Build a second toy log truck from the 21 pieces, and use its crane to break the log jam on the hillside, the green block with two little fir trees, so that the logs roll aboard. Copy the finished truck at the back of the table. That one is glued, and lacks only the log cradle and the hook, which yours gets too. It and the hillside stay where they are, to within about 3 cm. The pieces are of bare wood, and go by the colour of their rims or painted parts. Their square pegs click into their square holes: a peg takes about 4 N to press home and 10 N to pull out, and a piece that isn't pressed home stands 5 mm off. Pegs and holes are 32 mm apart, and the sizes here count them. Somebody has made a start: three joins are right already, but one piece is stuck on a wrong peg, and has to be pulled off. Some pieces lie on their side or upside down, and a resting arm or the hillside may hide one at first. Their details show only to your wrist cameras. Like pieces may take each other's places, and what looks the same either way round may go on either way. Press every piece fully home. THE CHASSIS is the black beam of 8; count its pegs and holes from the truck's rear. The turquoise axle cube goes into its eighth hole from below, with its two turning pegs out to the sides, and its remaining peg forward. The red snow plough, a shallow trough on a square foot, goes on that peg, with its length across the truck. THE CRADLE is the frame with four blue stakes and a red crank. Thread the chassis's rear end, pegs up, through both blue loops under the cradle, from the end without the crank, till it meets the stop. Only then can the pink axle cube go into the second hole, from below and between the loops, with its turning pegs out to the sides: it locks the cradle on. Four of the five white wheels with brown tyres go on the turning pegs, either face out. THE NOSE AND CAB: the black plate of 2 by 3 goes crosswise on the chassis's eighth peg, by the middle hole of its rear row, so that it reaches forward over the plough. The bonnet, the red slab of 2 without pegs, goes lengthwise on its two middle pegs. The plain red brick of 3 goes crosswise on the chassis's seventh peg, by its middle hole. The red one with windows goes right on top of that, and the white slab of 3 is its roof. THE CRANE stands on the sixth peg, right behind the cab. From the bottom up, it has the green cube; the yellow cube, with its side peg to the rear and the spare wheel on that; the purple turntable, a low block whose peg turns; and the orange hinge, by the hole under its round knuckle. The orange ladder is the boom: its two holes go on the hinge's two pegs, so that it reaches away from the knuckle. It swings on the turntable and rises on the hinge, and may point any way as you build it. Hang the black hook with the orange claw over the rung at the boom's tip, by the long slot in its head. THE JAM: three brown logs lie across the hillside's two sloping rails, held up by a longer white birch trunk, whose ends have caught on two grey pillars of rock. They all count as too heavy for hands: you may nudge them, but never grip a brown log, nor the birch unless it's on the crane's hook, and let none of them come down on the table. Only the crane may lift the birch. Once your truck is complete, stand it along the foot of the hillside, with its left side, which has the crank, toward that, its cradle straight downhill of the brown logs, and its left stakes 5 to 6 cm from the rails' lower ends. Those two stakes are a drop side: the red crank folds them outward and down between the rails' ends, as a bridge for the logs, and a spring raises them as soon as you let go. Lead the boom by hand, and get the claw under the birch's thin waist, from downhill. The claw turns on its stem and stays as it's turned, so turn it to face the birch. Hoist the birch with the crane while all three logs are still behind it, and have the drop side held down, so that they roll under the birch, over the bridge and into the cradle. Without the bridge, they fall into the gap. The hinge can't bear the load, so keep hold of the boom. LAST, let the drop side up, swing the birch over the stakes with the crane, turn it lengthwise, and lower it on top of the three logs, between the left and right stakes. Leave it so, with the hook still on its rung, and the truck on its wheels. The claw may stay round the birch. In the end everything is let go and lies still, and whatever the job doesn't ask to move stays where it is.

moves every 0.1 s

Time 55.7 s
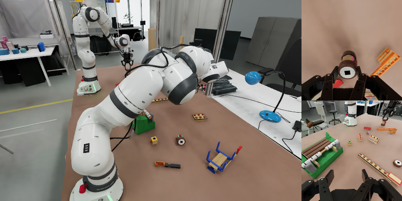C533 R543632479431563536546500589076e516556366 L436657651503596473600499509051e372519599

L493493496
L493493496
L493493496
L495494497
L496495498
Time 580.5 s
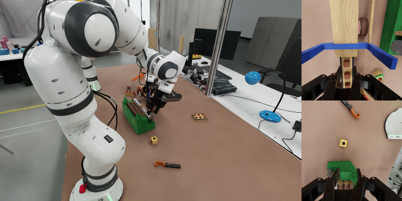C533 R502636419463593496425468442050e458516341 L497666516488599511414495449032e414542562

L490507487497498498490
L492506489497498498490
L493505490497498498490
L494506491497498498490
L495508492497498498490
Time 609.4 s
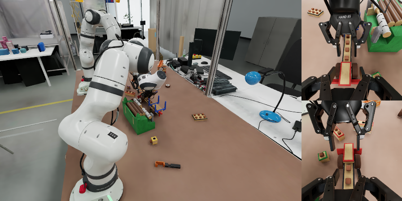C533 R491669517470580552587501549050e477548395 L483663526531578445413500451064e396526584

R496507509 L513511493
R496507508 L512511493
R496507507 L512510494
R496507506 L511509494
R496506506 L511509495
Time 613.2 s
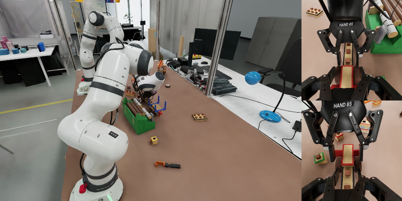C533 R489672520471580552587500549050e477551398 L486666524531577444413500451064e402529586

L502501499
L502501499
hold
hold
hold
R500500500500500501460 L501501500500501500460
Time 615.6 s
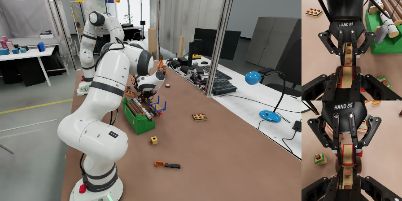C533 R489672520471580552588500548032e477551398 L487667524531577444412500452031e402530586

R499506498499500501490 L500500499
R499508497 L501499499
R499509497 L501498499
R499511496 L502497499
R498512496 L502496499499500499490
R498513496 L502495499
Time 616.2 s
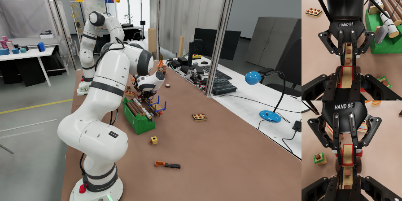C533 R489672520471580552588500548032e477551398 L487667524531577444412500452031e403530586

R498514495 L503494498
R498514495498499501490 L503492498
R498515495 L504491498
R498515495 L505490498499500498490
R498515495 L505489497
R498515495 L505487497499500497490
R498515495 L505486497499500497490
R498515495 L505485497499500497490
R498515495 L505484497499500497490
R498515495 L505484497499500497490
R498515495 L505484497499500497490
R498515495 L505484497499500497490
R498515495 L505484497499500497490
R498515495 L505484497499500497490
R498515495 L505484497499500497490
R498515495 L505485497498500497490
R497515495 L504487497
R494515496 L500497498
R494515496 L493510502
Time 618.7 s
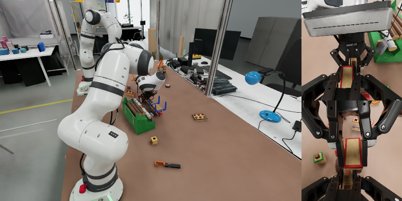C533 R490672519471580552588500548032e477551398 L494654521537572442412507453031e396526583

L493511503
L490518504501499504490
L489521505500499505490
L489522505500499505490
L489522505500499505490
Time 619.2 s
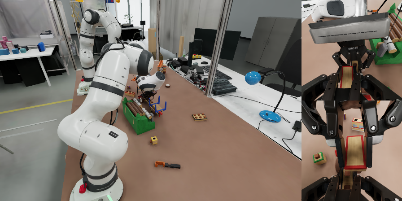C533 R490672519471580552588500548032e477551398 L495652520538572441412508454031e395525583

R500499500500500500521 L487522509501499505490
R500498500500500500521 L485522512501499505490
R500496500500500500521 L480521520501499505490
R500493500500500500514 L474519528501499505490
R501485500501501500505 L480518534501499505490
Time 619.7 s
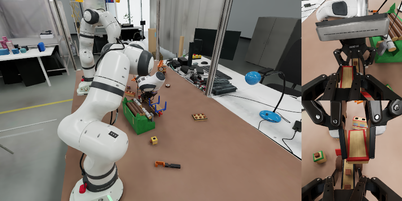C533 R490673519471581551587501549053e477551398 L494651524538571441412507453031e393524583

R502479500 L488518537502499505490
R503473498 L498521541502499506490
R504467495 L504526545501498507490
R504467493 L506530543501498508490
R504465488 L509533543500498507490
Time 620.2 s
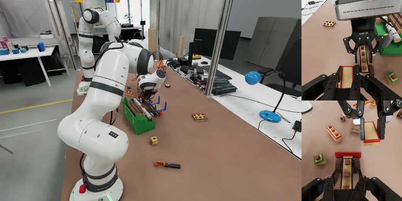C533 R491668520472580552588500548053e476549397 L497651538538573443413508452031e391523586

R505465484 L513536541500498507490
R505466482 L513538537499498508490
R505465481 L515543537499497508490
R505465480 L516546538499497508490
R504466481 L515546535499497508490
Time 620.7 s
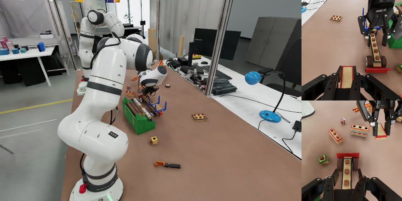C533 R493660517472580552588500548053e476544393 L504654552538574444414506450031e396526591

R502473483 L515548535498498508490
R500479486 L516550536498498508490
R499484489 L515550534498498507490
R499487490 L515554535499498507490
R500488492 L515556535499498507490
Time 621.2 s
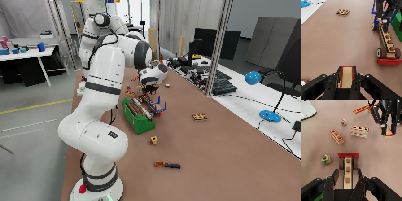C533 R494658515472580552588500548053e475542391 L512660566537574445415504448031e402532598

R500487492 L513556532499498508490
R500487493 L512558530498498508490
R500487493 L509558526498498507490
R500486493 L504554519499498507490
R500486493 L499554511499499506490
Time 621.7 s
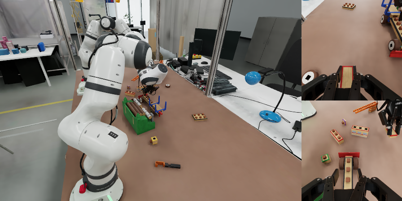C533 R493658515471581552588500548053e475542391 L518667576537575445416502446031e409538603

R500486493 L495554504499500506490
R500486493 L492549501499500506490
R500486493 L491549502500500505490
R500487493 L490549502501500505490
R500491494 L490547503501500504490
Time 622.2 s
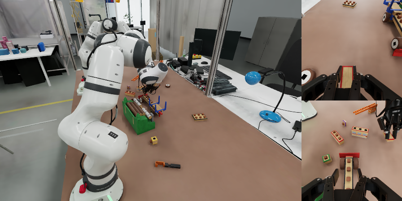C533 R494655514472580552588500548053e474540390 L519672575536574443416500446031e412542605

R500495496 L490547503501500504490
L490548504502500504490
R500502501 L490546504502500504490
R500503502 L490545505502500504490
R500503503 L491545505502500503490
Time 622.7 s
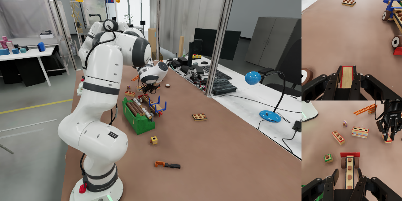C533 R493654513471580552588500548053e474538388 L519675575535574443415499447031e413543606

R500503503 L490545505502499503490
R500502503 L490545505502499504490
R500502503 L490543505502499504490
R500502503 L491541504502499503490
R500502503 L490540504502499503490
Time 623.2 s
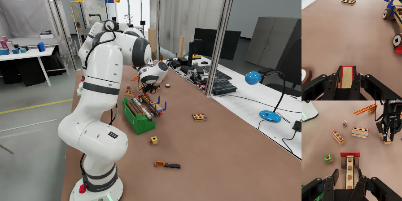C533 R493654513471580552588500548053e474538388 L519676575535574443415499447031e414545606

R500502503 L490539504502499503490
R500502503 L490538504502499504490
R500502503 L490538504502499504490
R500502503 L490538503502499504490
R500502503 L489539503502499504490
R500502503 L489539503502499504490
R500502503 L489539503502499504490
R500502503 L489539503502499504490
R500501503 L489539503502499504490
R500500504 L489536502502499504490
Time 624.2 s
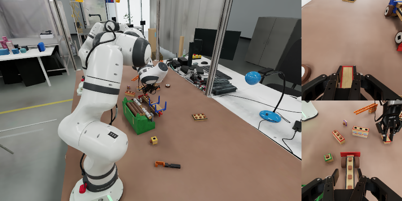C533 R493654513471581552588500548053e474539388 L518680577535575444416499446031e415546607

R501499504 L491529500501500503490
R501499504 L494519499
R500499503 L494519499
R500499503 L494519499
R500499503 L494519499
R500499503 L494519499
R500499503 L494519499
R500500503 L494519499
R500500502 L494519499
L494519499
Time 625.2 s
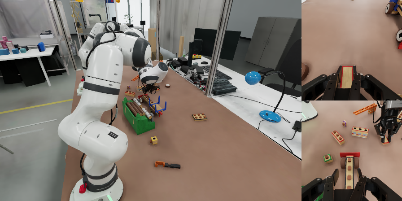C533 R494654513471580552588500548053e474539389 L518681577535575444416499446031e416547607

L494519499
R500500500 L500500500500500500490
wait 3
L500501496
L502500494499501500490
R500500501 L504500492
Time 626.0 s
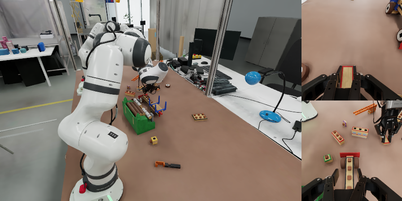C533 R494654513471580552588501547053e474539389 L519681576535575444416500446031e416547607

L505500491499501499490
L504500493
L503500495
L501500498
hold
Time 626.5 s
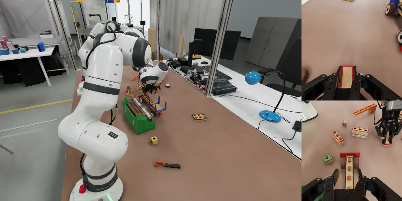C533 R494654514471580552588500548053e474539389 L520681575535575444415500447031e417548607

hold
hold
R507492497499500499535 L500500498500500500530
R513484494497501499535 L500500498500500500530
R525478487495502498533 L500500499500500500530
R533473480493503498523 L500500499500500500521
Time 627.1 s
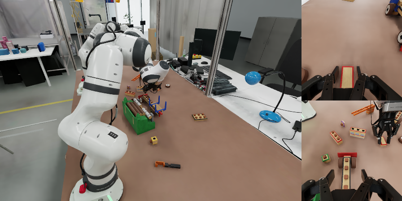C533 R498652514473581552588499547078e475539388 L520681575535575444415500447054e417548607

R535470475492504499514 L500500499500500500511
R537472471491505499505 L499498501
R537476469490505499500 L498496502
R537481469489505499500 L497494504
R538485469489505498500 L495491506
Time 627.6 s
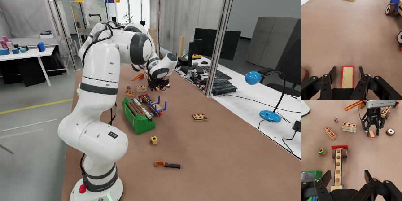C533 R511644508477585547590500543087e475535384 L520681575535575444415500447060e417548607

R540487469489506498500 L493487508
R540489469489506498500 L492484509
R540491469489506499500 L489480509
R541492468489506499500 L486478509
R542494469490506499500 L482477507
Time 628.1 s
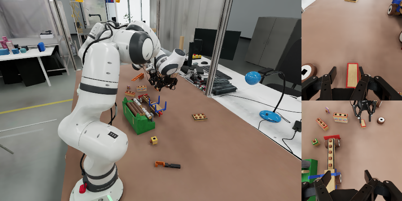C533 R528641498483591539593501538087e477535382 L521678579537575445416502446060e415546608

R544496469490506498500 L481478506498502502500
R545499469489506498500 L480480505498502502500
R544502471489506498500 L480481504498502502500
R545506472489507498500 L482483501499499503500
R546509473489507498500 L483484499499496504500
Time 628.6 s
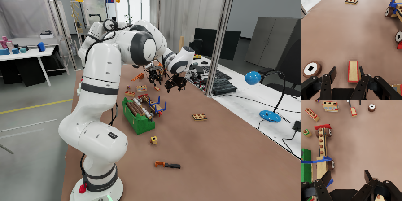C533 R542640490487594532594502533087e480536382 L519674582538574445416502446060e412543608

R546511473489507498500 L484485496499494505500
R546512474489507498500 L486485495499490506500
R547513474489507498500 L488484495500486507500
R546514474489506498500 L489484495501483507500
R546516474489506498500 L489485495501482507500
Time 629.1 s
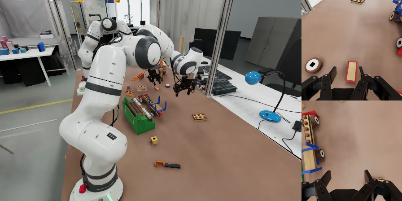C533 R559644481492597522596502527087e485541385 L518671582540577449423498437060e410540606

R547517474489507498500 L489486495501481507500
R546518474489507498500 L489487496501481507500
R546520474489507498500 L489487497501481507500
R546521474489507497500 L488488497500481507500
R545522475489507497500 L488488498500481507500
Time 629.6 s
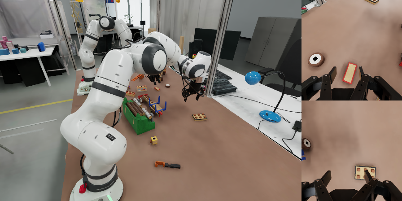C533 R572651474495599514597502522087e491547388 L518669581543580458436495423060e409537601

R544524476490507497500 L488489499500480507500
R543526476490507498500 L489490499501480507500
R541527476490506498500 L489490500501481507500
R531519481492505498500 L489491500501486505500
R527519484493505498500 L488491501501484506500
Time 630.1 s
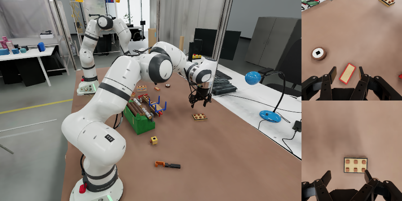C533 R585660468498600506598501518087e497558391 L518668579545583468453492412060e408535595

R522517486493505498500 L488492503501483507500
R518514487494505499500 L488492503501484507500
R517513486494504499500 L488492501502481507500
R516512486495504499500 L488491501502478508500
R514507487495504499500 L488492501502475508500
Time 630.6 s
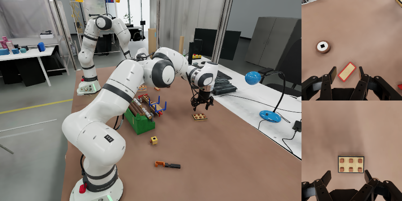C533 R590666466499600503599500517087e500564392 L518667579544587478472490404060e408534588

R511504488496504499500 L488491500502474509500
R508500489496504499500 L488491500501473508500
R506498489496504499500 L488492501501473508500
R506498489496504499500 L487493500501473509500
R505498489496503500500 L487495501500473509500
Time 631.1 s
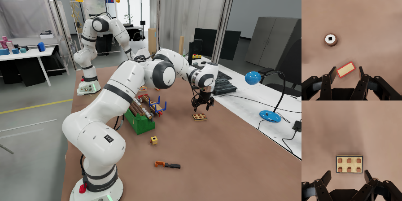C533 R591667466500600503599500516087e501565393 L518666578540592496506493400060e407534573

R505499488496503500500 L487498501500472510500
R505499488496503500500 L489501502500472510500
R506499488496503499500 L491504502501472510500
R506499488496503499500 L495505502501472510500
R505499488496503499500 L497506503501476508500
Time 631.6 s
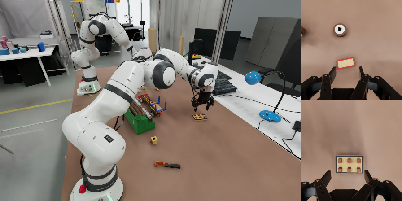C533 R591667466499600503599500516087e501565393 L515667576530595508536496407060e405535561

R505499488496503500500 L498506504501479507500
R505499488496503500500 L498505506501484506500
R505499488496503500500 L498504506501487505500
R506499488497504499500 L498501506501491504500
R506499488497504499500 L497499505500493503500
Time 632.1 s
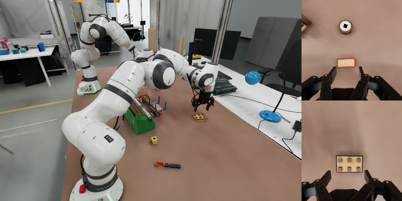C533 R592667466499600502599500516087e501566393 L515669576524596513549499413060e406538555

R505499490497503500500 L497497504500495503500
R503500491497502500500 L496496504500496502500
R503500492497502500500 L496496504500496502500
R503500493498502499500 L495496504500496502500
R503499493498502499500 L495496504499496502500
R503499493498502499500 L495497504499496502500
R503499493498502499500 L495497504499496502500
R503499493498502499500 L495497504499496502500
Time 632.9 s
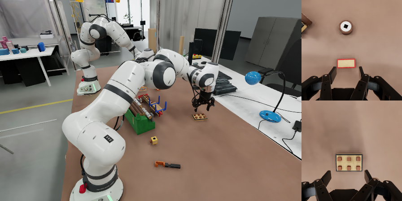C533 R592667465500600501599500515087e502566392 L516669577524596513550499413060e406539555

R503499494498502499500 L495497504499496502500
R502499494 L495497504499496502500
R501499496 L495496503500497502500
R501499497 L497496501
R500499497 L498497498
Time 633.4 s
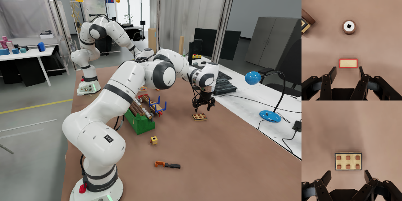C533 R593667464500600500599500514087e502566392 L515669578522596514552500415060e406538555

R500499497 L498498498
R500499497 L498499499
R500499497 L498499499
R500499497 L498499500
R500499497 L498499500
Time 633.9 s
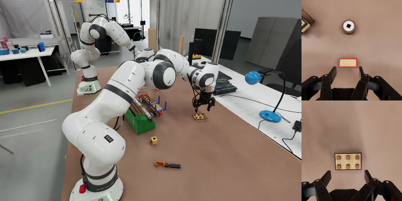C533 R593667464501600500599500514087e502566392 L515669578522596514553500415060e406538555

R500499498 L498499500
R499499498 L498499500
L498499500
L498499499
L499499499
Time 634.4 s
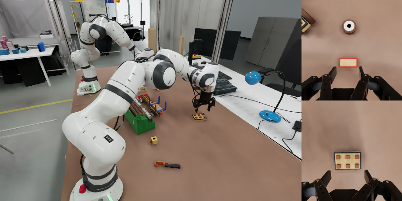C533 R593667464501600500599499514087e502566392 L515669578522597514553500415060e406538555

L499499499
hold
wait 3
L500501500499500500527
L500503501499500500527
L501504502499501500524
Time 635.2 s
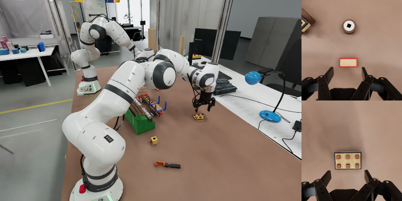C533 R593667463500600499599500514087e502566392 L515669578522597514553500415078e406538555

L501506503499501500514
L501506503499501500505
L501507502
L503514502
L504521502
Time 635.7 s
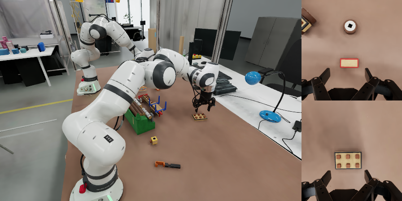C533 R593667463500600499599500513087e502565392 L514670579521597514553501415087e407539555

L507526503
L510527503
L512523502
L513520501499501497500
L513518500499501497500
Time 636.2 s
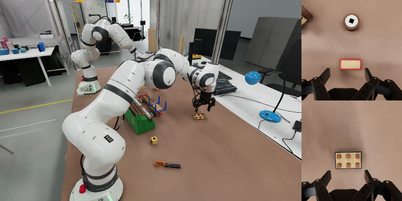C533 R593667463500600499599500513087e502565392 L514676580519597515553502415087e410542555

L512516500498501497500
L512514500498502497500
L511514501498502497500
L511514501499502497500
L511513500499501497500
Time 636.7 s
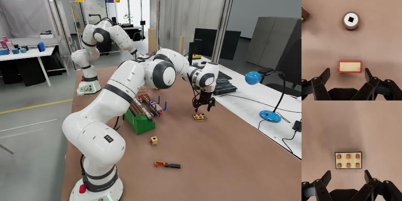C533 R593667463500600499599500514087e501565392 L515679580519597515553503415087e412544555

L511512500498501497500
L510510499498501497500
L510509499498501497500
L509507500498501496500
L509506499498501496500
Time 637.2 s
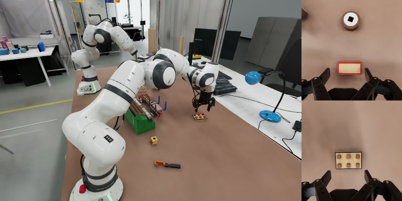C533 R593667463500600499599500514087e501565392 L516681580519597515553503415087e413545555

L508506499498501497500
L507506499498502497500
L507506499498502497500
L507506499498501497500
L507506499498501497500
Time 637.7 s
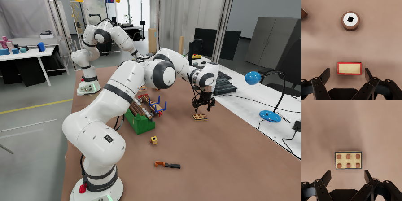C533 R593667463500600499599500514087e501565392 L516681580519597515553503415087e414545555

L507506499498501497500
L507506499498501497500
L507506499498501497500
L507506499498501497500
L506506500
L505504500
L503502500
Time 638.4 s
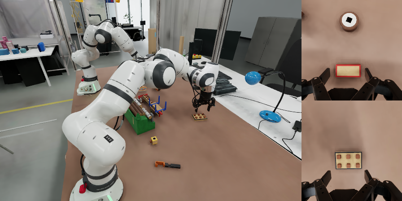C533 R593667463500600499599500514087e501565392 L517682580521597513552500415087e415546556

L502500499
L501499499
L501499499
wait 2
R500509500
R500517500
R500524500
R501527500
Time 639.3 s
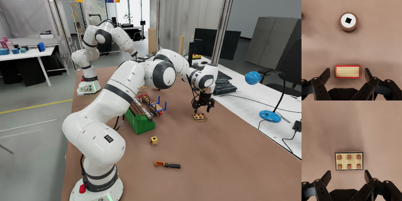C533 R592670463500600500599500514087e501566392 L518683580522597513552500415087e415547556

R502524501
R503522501
R504519502
R504517502
R504514502
